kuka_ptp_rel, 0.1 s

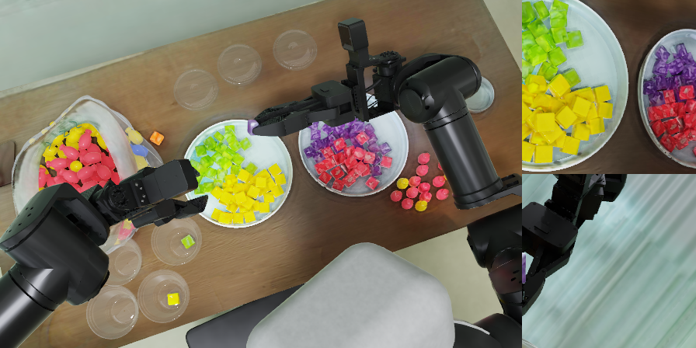R joints -18 -22 1 -95 -43 65 72, 426 -62 256, 6 99 8, 64 3 -77, 19. L joints -74 61 -84 -126 38 43 -36, 393 68 171, 8 -57 -82, -99 5 -14, 35. Camera 165 47 1105, 21 -9 -97, -41 -91 0

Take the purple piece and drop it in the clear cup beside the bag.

R: GRIP(14.1)
L: PTP_REL {A1 2.06, A2 -1.05, A3 2.55, A4 2.49, A5 -2.25, A6 -5.70, A7 -1.75}
L: GRIP(35.8)
